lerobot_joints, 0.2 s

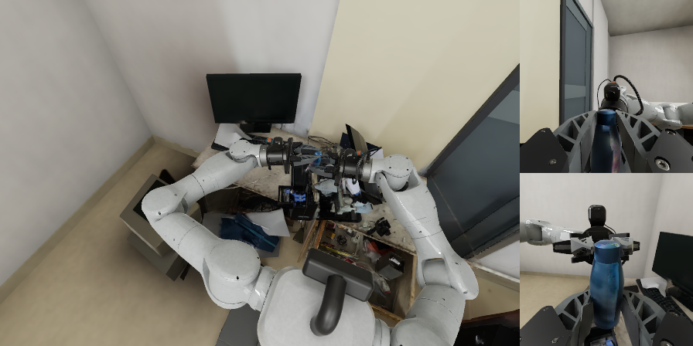R joints -24 -64 36 -83 54 25 55, 442 130 361, -11 97 -20, 99 11 -1, 28. L joints 24 -14 -19 -100 -94 -12 -53, 439 129 420, 25 -94 24, -97 -26 1, 21. Camera -104 84 1028, 53 24 -81, 42 -91 0
{"right_j1.pos": -23.7, "right_j2.pos": -64.2, "right_j3.pos": 36.0, "right_j4.pos": -83.0, "right_j5.pos": 54.3, "right_j6.pos": 25.4, "right_j7.pos": 54.8, "right_grip.pos": 36, "left_j1.pos": 24.0, "left_j2.pos": -14.3, "left_j3.pos": -19.1, "left_j4.pos": -100.1, "left_j5.pos": -93.8, "left_j6.pos": -12.3, "left_j7.pos": -52.7, "left_grip.pos": 27}

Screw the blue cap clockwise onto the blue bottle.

{"right_j1.pos": -17.9, "right_j2.pos": -70.3, "right_j3.pos": 32.9, "right_j4.pos": -68.4, "right_j5.pos": 52.6, "right_j6.pos": 19.4, "right_j7.pos": 69.2, "right_grip.pos": 0, "left_j1.pos": 21.7, "left_j2.pos": -21.8, "left_j3.pos": -19.5, "left_j4.pos": -88.9, "left_j5.pos": -93.8, "left_j6.pos": -7.6, "left_j7.pos": -65.3, "left_grip.pos": 0}
